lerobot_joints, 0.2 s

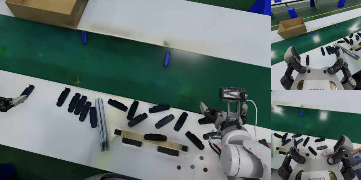R joints 66 -38 -80 -135 44 35 -7, 454 -235 213, 80 14 -58, 15 -99 -2, 126. L joints 108 -73 -145 -119 18 -50 -66, 357 440 249, 89 -37 -26, -39 -92 -1, 126. Camera 135 -21 975, 37 9 -92, 23 -97 0
{"right_j1.pos": 66.4, "right_j2.pos": -38.2, "right_j3.pos": -79.6, "right_j4.pos": -135.5, "right_j5.pos": 44.0, "right_j6.pos": 34.8, "right_j7.pos": -7.2, "right_grip.pos": 100, "left_j1.pos": 108.4, "left_j2.pos": -72.6, "left_j3.pos": -145.4, "left_j4.pos": -118.8, "left_j5.pos": 17.6, "left_j6.pos": -50.0, "left_j7.pos": -65.9, "left_grip.pos": 100}

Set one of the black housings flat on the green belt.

{"right_j1.pos": 62.1, "right_j2.pos": -39.7, "right_j3.pos": -74.1, "right_j4.pos": -135.3, "right_j5.pos": 50.3, "right_j6.pos": 39.4, "right_j7.pos": -8.6, "right_grip.pos": 68, "left_j1.pos": 108.4, "left_j2.pos": -72.6, "left_j3.pos": -145.4, "left_j4.pos": -118.8, "left_j5.pos": 17.6, "left_j6.pos": -50.0, "left_j7.pos": -65.9, "left_grip.pos": 100}
